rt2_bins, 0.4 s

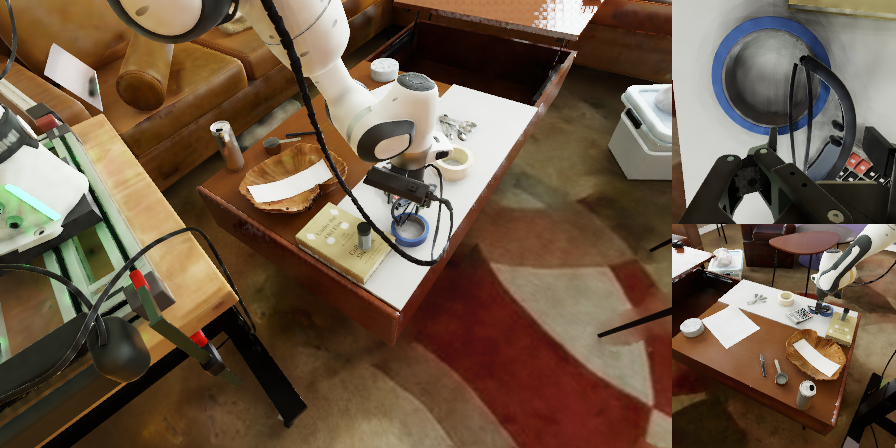R 602 -240 34, 0 0 -100, -28 96 0, 73. Camera 149 -591 699, 35 51 -79, 76 -65 -9

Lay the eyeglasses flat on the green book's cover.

0 128 128 128 128 128 128 41
